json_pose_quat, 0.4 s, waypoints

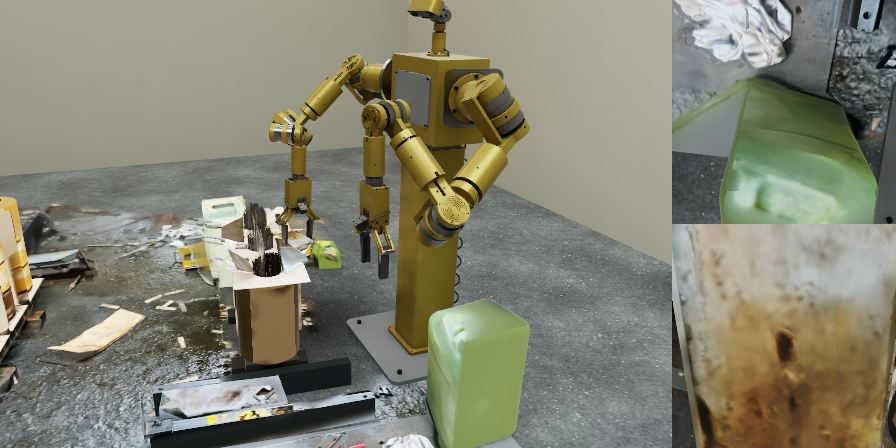R 370 -163 400, 4 0 -100, 98 18 4, 82. L 359 476 558, -2 1 -100, 1 -100 -1, 91. Camera 896 1678 1161, -32 -88 -34, -94 34 0
{"right": {"position": [0.370, -0.163, 0.400], "rotation": [0.016, 0.639, 0.769, 0.014], "gripper": 0.082}, "left": {"position": [0.359, 0.476, 0.558], "rotation": [0.006, -1.000, -0.005, 0.010], "gripper": 0.091}}

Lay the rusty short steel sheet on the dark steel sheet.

{"right": {"position": [0.394, -0.183, 0.490], "rotation": [0.021, 0.837, 0.547, 0.016], "gripper": 0.068}, "left": {"position": [0.359, 0.474, 0.557], "rotation": [0.005, -1.000, -0.005, 0.010]}}
